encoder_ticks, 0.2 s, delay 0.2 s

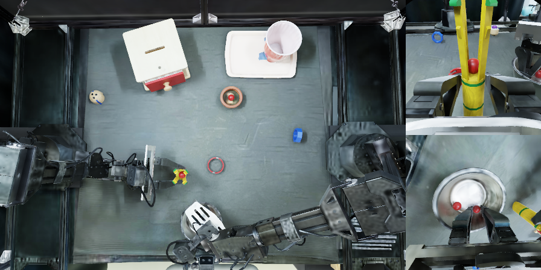R joints 23 33 -6 -12 56 -10, -168 3 19, 11 18 -98, 75 63 20, 17. L joints -10 18 64 -6 -74 1, -51 67 75, -9 -98 -16, -100 9 0, 29. Camera 3 -6 849, 8 1 -100, 0 -100 -1
2314,2419,1981,1916,2691,1934,17,1932,2258,2772,1985,1202,2060,29

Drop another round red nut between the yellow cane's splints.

2313,2387,1956,1924,2748,1919,0,1932,2252,2774,1991,1215,2057,0
